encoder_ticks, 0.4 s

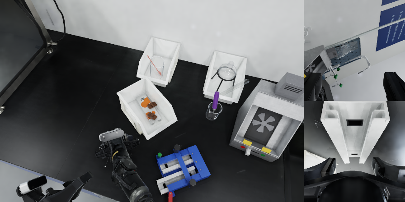R joints 55 146 -118 -35 23 46, 413 216 32, 61 48 -63, -62 79 0, 64. L joints -6 43 -6 32 -55 -103, 216 177 282, 81 -51 30, -40 -9 91, 65. Camera 171 -8 790, 51 16 -84, 30 -95 1
2671,3706,703,1649,2310,2576,64,1979,2539,1980,2410,1424,878,65

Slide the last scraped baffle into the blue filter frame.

2667,3754,635,1680,2324,2540,65,1979,2540,1980,2410,1424,878,66
